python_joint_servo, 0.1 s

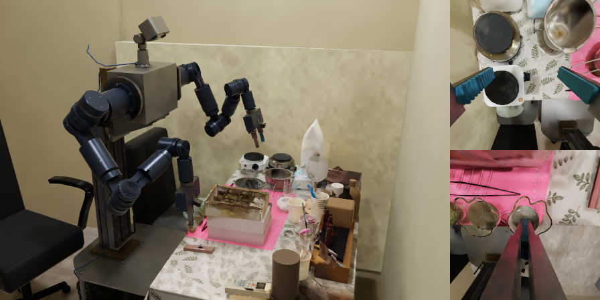R joints 135 -77 17 106 44 -103 -105, 308 -230 48, 6 1 -100, 9 -100 -1, 0. L joints -108 -76 117 -134 -16 127 -37, 397 427 174, 30 0 -95, 0 -100 0, 91. Camera 959 -1611 900, -32 88 -34, 94 35 0
right.servo_j([2.351, -1.341, 0.305, 1.856, 0.775, -1.801, -1.838])
right.gripper.move(0.000)
left.servo_j([-1.887, -1.328, 2.037, -2.346, -0.279, 2.224, -0.638])
left.gripper.move(0.091)

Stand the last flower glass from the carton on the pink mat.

right.servo_j([2.366, -1.351, 0.325, 1.881, 0.794, -1.841, -1.824])
left.servo_j([-1.920, -1.329, 2.071, -2.293, -0.313, 2.200, -0.581])
left.gripper.move(0.090)
